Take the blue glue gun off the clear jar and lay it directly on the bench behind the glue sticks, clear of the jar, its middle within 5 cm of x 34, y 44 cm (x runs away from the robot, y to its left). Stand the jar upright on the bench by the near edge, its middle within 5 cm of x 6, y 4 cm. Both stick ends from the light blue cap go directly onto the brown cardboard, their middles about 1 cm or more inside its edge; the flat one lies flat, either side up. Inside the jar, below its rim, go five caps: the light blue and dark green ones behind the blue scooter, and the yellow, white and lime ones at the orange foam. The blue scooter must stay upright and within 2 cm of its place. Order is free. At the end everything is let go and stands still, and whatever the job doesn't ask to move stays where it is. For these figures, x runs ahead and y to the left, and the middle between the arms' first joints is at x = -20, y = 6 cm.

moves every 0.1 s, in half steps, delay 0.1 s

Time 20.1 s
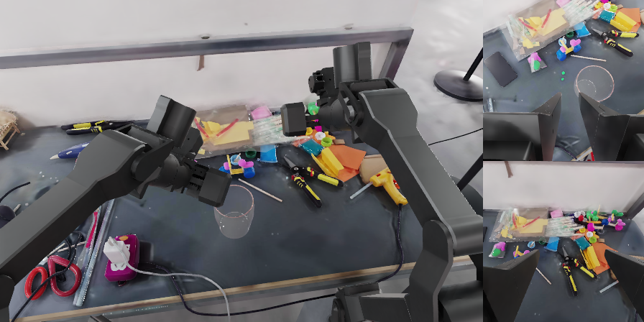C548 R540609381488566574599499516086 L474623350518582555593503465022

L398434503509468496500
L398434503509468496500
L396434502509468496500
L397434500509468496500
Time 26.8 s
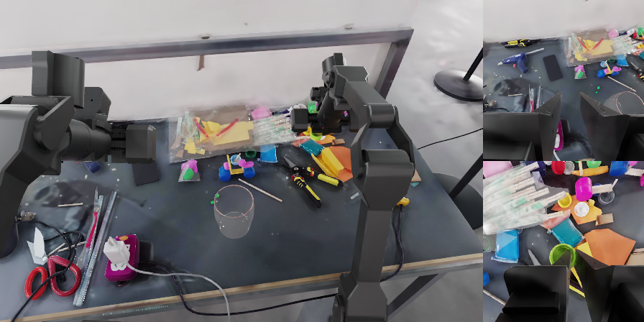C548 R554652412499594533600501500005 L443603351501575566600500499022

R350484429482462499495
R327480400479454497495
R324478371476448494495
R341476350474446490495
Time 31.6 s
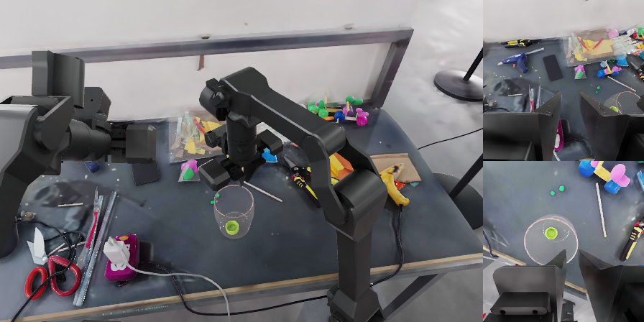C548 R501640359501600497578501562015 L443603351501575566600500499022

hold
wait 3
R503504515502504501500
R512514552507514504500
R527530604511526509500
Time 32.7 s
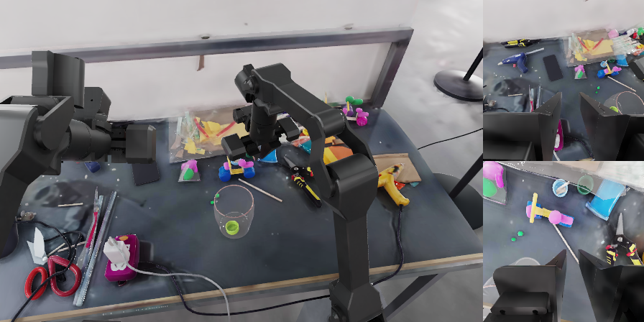C548 R514650391494599512593501538015 L443603351501575566600500499022

R685558670530552507500
R694554641528548504500
R684548606524542502500
R650536571521532500500
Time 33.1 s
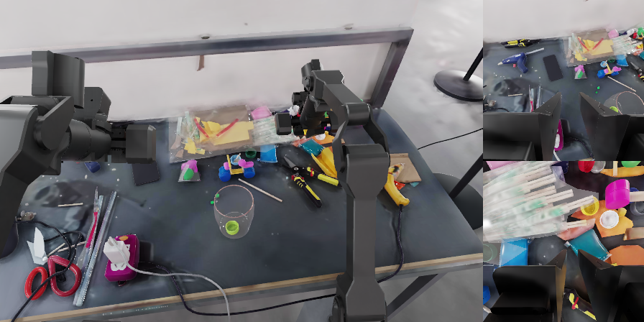C548 R550663422498595532600501503015 L443603351501575566600500499022

R594522541512520500500
R533508514504508500500
R504500502
hold
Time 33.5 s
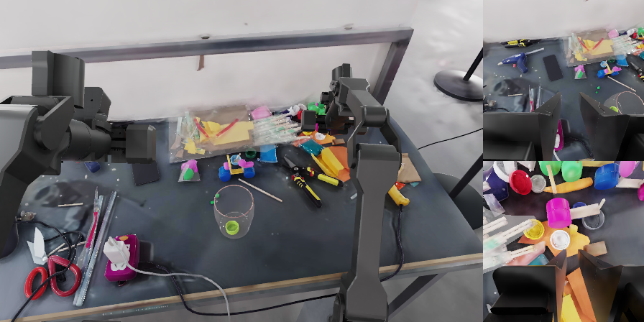C548 R567668429503592538600501491015 L443603351501575566600500499022

hold
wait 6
R501506510
R499516518
R501520523
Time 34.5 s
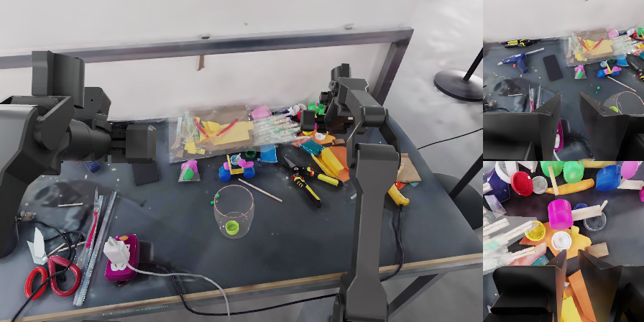C548 R567668431503592539600501491015 L443603351501575566600500499022

R502522522
R502516517
R502518513
R502524508
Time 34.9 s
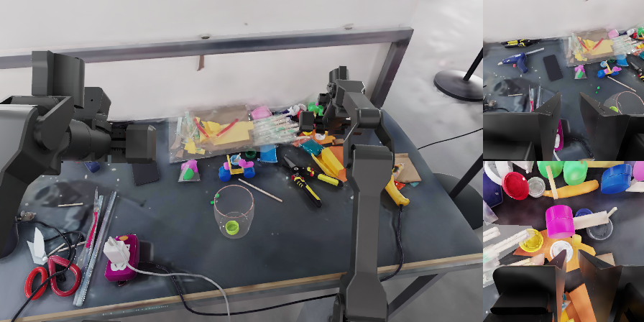C548 R567673434503592538600501491015 L443603351501575566600500499022

R501520503
R502506501500500500485
R501506498498500499485
R501508498498500499495
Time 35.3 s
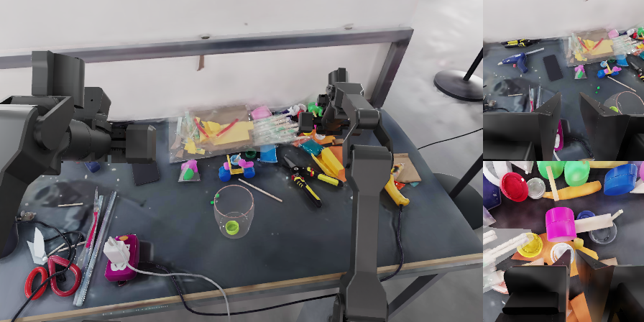C548 R567674435502592540600501492004 L443603351501575566600500499022

R499508497
R499508497
R501506498
R499476493
R499450486
R473432462500496500497
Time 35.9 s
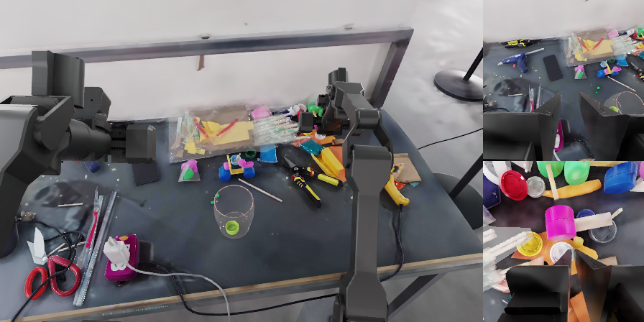C548 R567673434502592538600501491003 L443603351501575566600500499022

R448422441503490499497
R432426428500486500497
R434428429500486500497
R464454457500492500497
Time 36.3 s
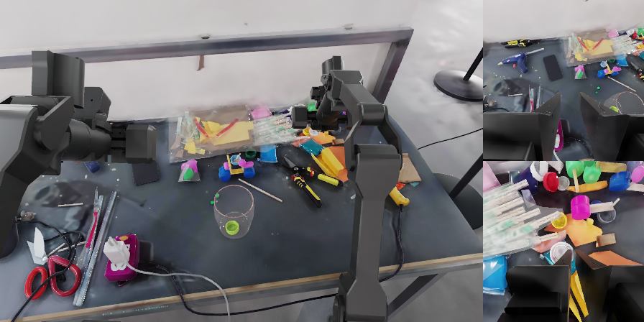C548 R557658423500592538600501498003 L443603351501575566600500499022

R489482487
hold
hold
hold
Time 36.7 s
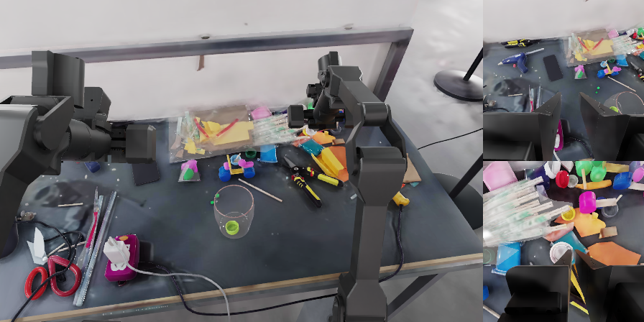C548 R554654419499593538600501500003 L443603351501575566600500499022

R500496500
hold
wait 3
R485498494
R443498475495492502497
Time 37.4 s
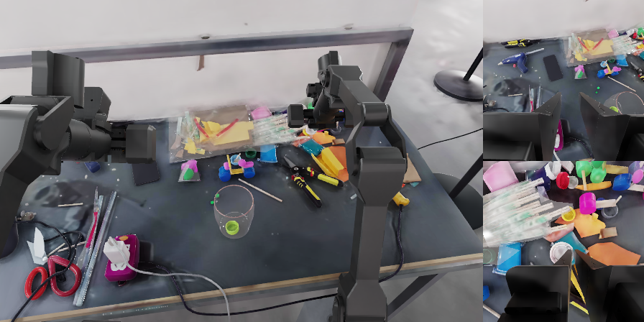C548 R553653419499592538600501501003 L443603351501575566600500499022

R391494445485484503497
R351488413477478504497
R331486379471474502497
R333484351470470500497
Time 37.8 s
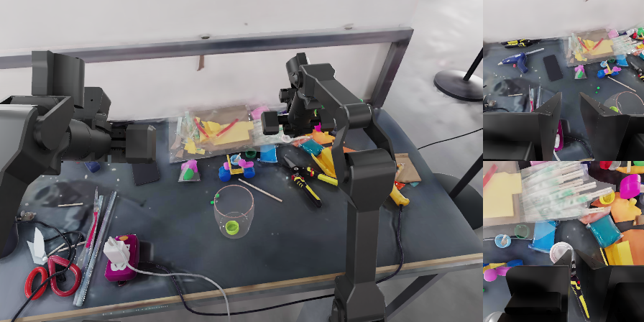C548 R531651406494596528599503512003 L443603351501575566600500499022

R348480332469470494497
R374478323471470491497
R407478330475472488497
R438480352480476487497
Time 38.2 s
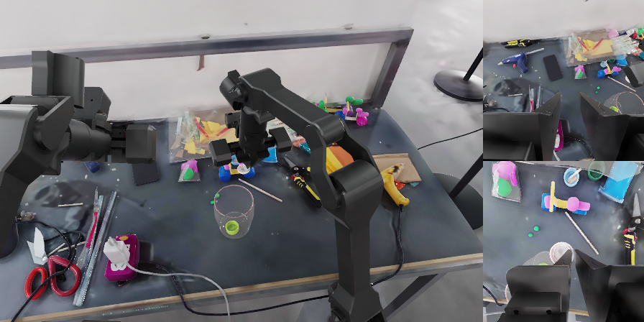C548 R502646373495600507595503532003 L443603351501575566600500499022

R464484384486484488497
R482490429490490492497
R495496472495496497497
hold
